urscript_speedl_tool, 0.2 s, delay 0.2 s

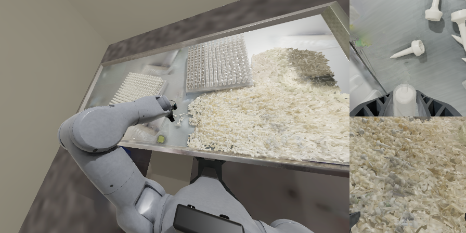R 492 519 6, -33 59 74, 92 1 40, 82. L -258 649 280, -18 96 19, 47 26 -84, 18. Camera 725, -30 88 36, 95 32 0

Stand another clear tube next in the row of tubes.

speedl(in_tool([0.000, 0.000, 0.000, 0.00, 0.00, 0.00]), a=5) # right
rq_move(2) # right
speedl(in_tool([-0.061, -0.028, 0.001, 0.14, 0.61, -0.36]), a=5) # left
rq_move(243) # left
